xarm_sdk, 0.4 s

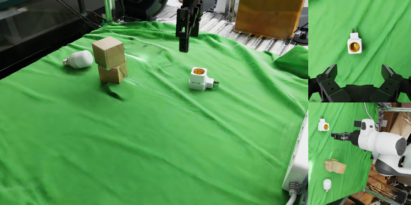R 607 -80 136, -1 -1 -100, -98 -19 1, 85. Camera 69 -334 418, 65 44 -62, 54 -84 -3
arm.set_servo_cartesian([607.2, -79.6, 136.1, 179.6, -0.3, -79.0])
arm.set_gripper_position(847)

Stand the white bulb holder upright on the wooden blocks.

arm.set_servo_cartesian([622.8, -102.2, 110.3, 179.8, 0.0, -75.1])
arm.set_gripper_position(845)
